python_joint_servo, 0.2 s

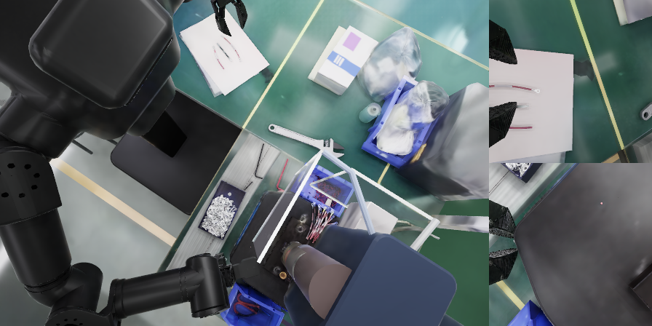R joints -41 -45 62 -93 -34 75 19, 383 -284 27, 2 3 -100, 74 -67 0, 15. L joints 102 25 34 -122 22 -4 -20, -34 430 122, 41 -14 -90, -34 -94 0, 49. Camera 343 -85 1038, -9 14 -99, 84 55 0
right.servo_j([-0.714, -0.778, 1.084, -1.628, -0.601, 1.314, 0.331])
right.gripper.move(0.015)
left.servo_j([1.786, 0.435, 0.591, -2.122, 0.390, -0.068, -0.343])
left.gripper.move(0.049)

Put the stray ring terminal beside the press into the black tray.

right.servo_j([-0.709, -0.766, 1.092, -1.604, -0.593, 1.294, 0.332])
left.gripper.move(0.050)
